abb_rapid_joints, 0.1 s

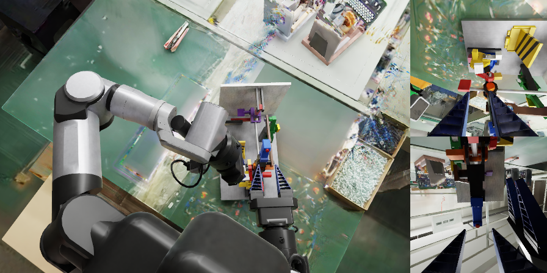R joints -12 -56 60 -141 -126 -41 -7, 341 -28 279, 81 55 -19, -56 83 1, 44. L joints -68 58 -59 -124 -105 -68 63, 318 25 207, 9 -35 -93, 82 56 -13, 34. Camera 118 25 1130, 24 15 -96, 53 -85 0
T_ROB_R: MoveAbsJ [-12.4,-56.2,59.6,-140.8,-126.1,-40.9,-6.5], vmax, fine, tool0;
T_ROB_R: g_MoveTo 43.8;
T_ROB_L: MoveAbsJ [-67.7,58.0,-58.9,-124.4,-105.1,-68.4,62.5], vmax, fine, tool0;
T_ROB_L: g_MoveTo 34.2;

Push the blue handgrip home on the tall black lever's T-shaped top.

Stop;
